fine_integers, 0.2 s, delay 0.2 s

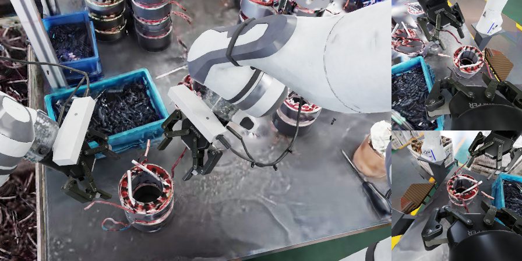R 358 -82 151, -25 65 -72, 93 37 0, 88. L 362 46 152, -26 -62 -74, -92 38 0, 88. Camera 6 2 884, 49 -19 -85, -29 -96 4
35810,-8241,15134,-13774,-20252,-5624,8840,36182,4564,15207,13795,-20568,5269,8825

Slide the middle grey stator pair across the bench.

34853,-7223,8718,-13681,-20317,-5596,8840,35266,4617,8792,13690,-20627,5260,8827
